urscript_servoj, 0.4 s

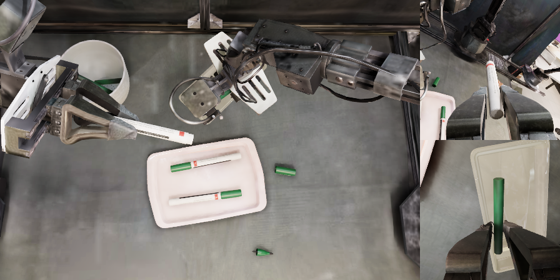R joints -32 26 -1 -1 56 -70, 265 -52 55, 8 11 -99, 78 62 13, 8. L joints 44 -19 42 86 -54 -110, 115 86 303, -19 -97 -17, -76 4 64, 13. Camera -3 -5 703, 25 -1 -97, 1 -100 1
servoj([-0.5604, 0.4600, -0.0234, -0.0094, 0.9787, -1.2198]) # right
rq_move(222) # right
servoj([0.7636, -0.3343, 0.7374, 1.4926, -0.9344, -1.9121]) # left
rq_move(206) # left

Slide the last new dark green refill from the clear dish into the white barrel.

servoj([-0.5032, 0.3132, 0.1426, -0.0079, 0.9231, -1.0611]) # right
rq_move(255) # right
servoj([0.6261, -0.2167, 0.7429, 1.3145, -0.9432, -1.8225]) # left
rq_move(255) # left
